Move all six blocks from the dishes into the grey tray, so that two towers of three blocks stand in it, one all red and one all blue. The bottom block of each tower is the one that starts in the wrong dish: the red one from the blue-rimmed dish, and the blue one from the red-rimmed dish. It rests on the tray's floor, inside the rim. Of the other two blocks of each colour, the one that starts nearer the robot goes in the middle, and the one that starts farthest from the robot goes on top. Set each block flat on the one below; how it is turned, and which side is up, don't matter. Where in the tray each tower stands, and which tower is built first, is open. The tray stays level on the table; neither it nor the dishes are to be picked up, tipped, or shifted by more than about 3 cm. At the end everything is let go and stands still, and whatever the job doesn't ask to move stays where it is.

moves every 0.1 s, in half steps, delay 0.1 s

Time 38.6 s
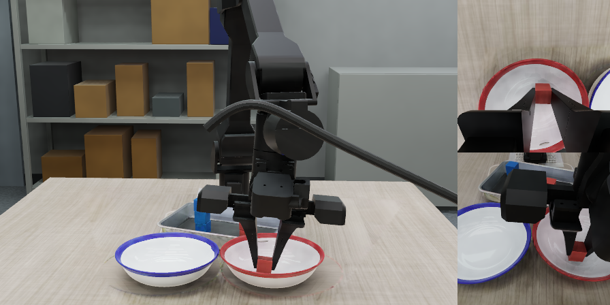C513 R512579423492599487401493510016

R493452553506514496500
R491462577510518493500
R489484603512524493500
R487498613513526491500
R487508611513526491500
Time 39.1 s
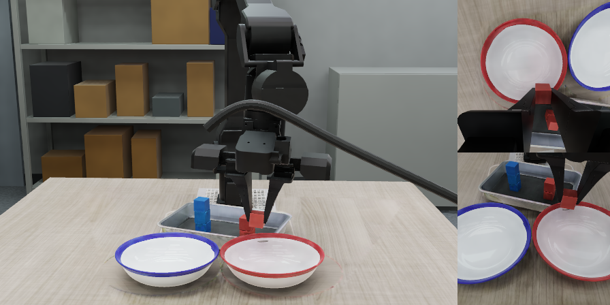C513 R510569440495600494403497524016

R487506603511526491500
R491504577508520493500
R494504557506514496500
R498502526502506498500
R501500508
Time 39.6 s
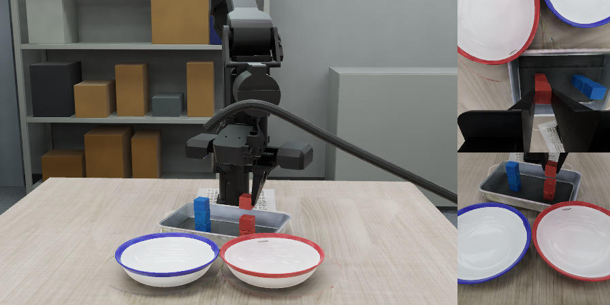C513 R508570460500600502408499539016

hold
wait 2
R500506498
R498514498
R498520500
R500520502
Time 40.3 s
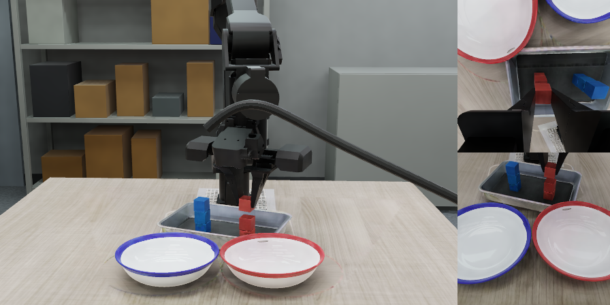C513 R507571460500600502408500540016

R500516502
R500512502
R500506500
R500504502
R500504502
